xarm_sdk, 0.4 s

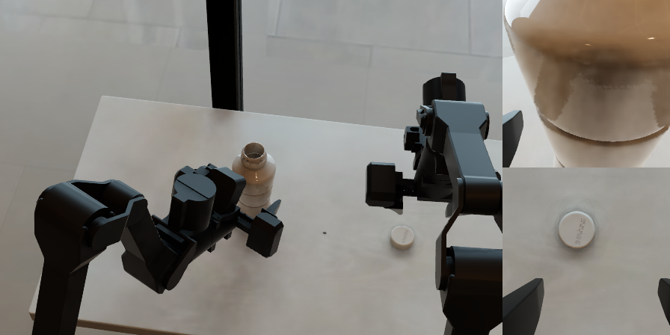R 384 -223 119, 15 1 -99, 7 -100 0, 65. L 407 38 80, 83 -44 -33, -46 -89 1, 85. Camera -385 -87 1173, 61 10 -79, 15 -99 0
right.set_servo_cartesian([384.1, -223.2, 118.6, -179.9, -8.9, 4.2])
right.set_gripper_position(641)
left.set_servo_cartesian([407.1, 38.3, 80.1, 179.0, -70.5, -26.6])
left.set_gripper_position(837)

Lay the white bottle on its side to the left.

right.set_servo_cartesian([383.2, -224.4, 123.7, -179.7, -9.4, 3.9])
right.set_gripper_position(636)
left.set_servo_cartesian([406.8, 38.5, 79.9, 179.2, -70.5, -26.8])
left.set_gripper_position(825)
